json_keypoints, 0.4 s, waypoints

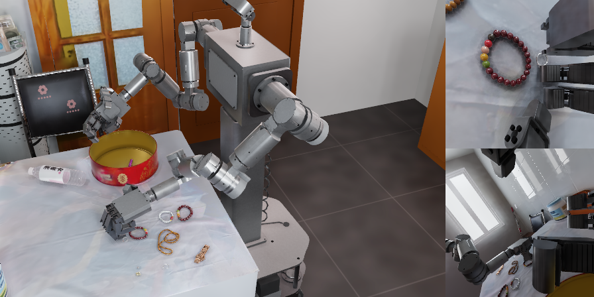R 491 -169 270, 26 94 23, -42 -11 90, 96, tips -59 -41 149, -89 -150 147, -66 -171 144, -5 -90 64. L 538 139 13, 1 -27 -96, 82 56 -14, 1, tips -58 99 109, -54 105 105, -28 125 115, -11 105 32. Base. Camera 760 1517 1271, -34 -75 -56, -91 41 0
{"right": {"points": [460.0, -281.2, 242.1, 515.3, -162.4, 218.0, 466.2, -174.9, 322.3], "thumb": [-59.2, -41.3, 149.1], "index": [-89.1, -149.6, 147.1], "middle": [-65.8, -170.6, 144.4], "ring": [-5.5, -89.8, 63.9]}, "left": {"points": [536.4, 170.7, 128.8, 546.4, 144.8, 11.5, 528.9, 132.9, 14.6], "thumb": [-57.6, 99.3, 108.6], "index": [-53.8, 105.0, 105.2], "middle": [-28.4, 125.0, 114.8], "ring": [-11.1, 104.8, 31.9]}, "base": [0.0, 0.0, 0.000]}

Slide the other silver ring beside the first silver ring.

{"right": {"points": [460.2, -281.4, 242.3, 516.1, -162.3, 216.5, 465.4, -175.2, 323.9], "thumb": [-58.8, -42.0, 148.8], "index": [-88.6, -148.7, 147.0], "middle": [-65.3, -169.9, 144.3], "ring": [-5.5, -89.8, 63.8]}, "left": {"points": [526.6, 204.6, 129.0, 544.0, 182.0, 11.8, 529.3, 164.2, 15.4], "thumb": [-58.0, 99.6, 108.4], "index": [-53.7, 104.7, 104.9], "ring": [-11.0, 104.7, 32.2]}}
